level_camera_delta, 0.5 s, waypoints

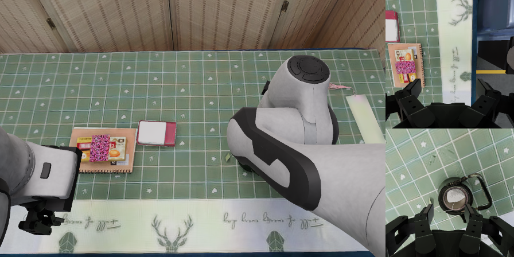R 173 712 278, -4 100 0, 92 4 -40, 49. L -253 546 101, 0 100 0, -3 0 -100, 85. Camera 853, -1 91 40, 100 1 0

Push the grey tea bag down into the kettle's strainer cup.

R507492492499500497536
